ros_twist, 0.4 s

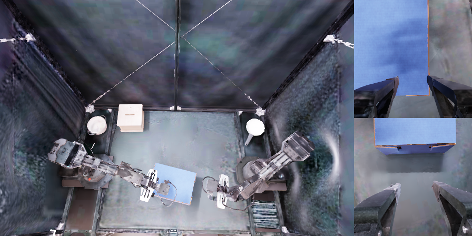R -116 -182 163, 12 52 -85, 97 -23 0, 43. L -102 104 128, -8 -27 -96, -97 25 0, 43. Camera -224 7 1250, 43 -1 -90, 1 -100 2

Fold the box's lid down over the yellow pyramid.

right_twist: {linear: {x: 0.000, y: 0.000, z: 0.000}, angular: {x: 0.00, y: 0.00, z: 0.00}}
right_gripper: {position: 0.069}
left_twist: {linear: {x: 0.141, y: 0.195, z: 0.046}, angular: {x: -0.44, y: 0.13, z: 0.03}}
left_gripper: {position: 0.069}
